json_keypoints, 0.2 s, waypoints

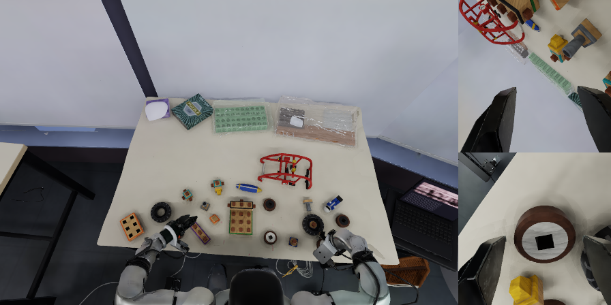R 213 -306 27, 0 2 -100, 75 66 1, 65. L 279 216 109, 69 -63 -37, 22 66 -72, 50. Camera 71 60 1021, 48 2 -88, 4 -100 0
{"right": {"points": [212.8, -308.8, 147.0, 181.0, -334.3, 26.5, 244.2, -278.1, 27.6]}, "left": {"points": [197.3, 291.8, 153.2, 287.3, 239.6, 83.9, 271.7, 193.1, 134.1]}}

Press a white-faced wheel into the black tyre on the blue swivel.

{"right": {"points": [213.1, -308.5, 142.1, 181.0, -334.4, 21.7, 244.6, -277.8, 22.7]}, "left": {"points": [197.3, 291.8, 153.2, 287.4, 239.7, 83.8, 271.6, 193.0, 134.2]}}
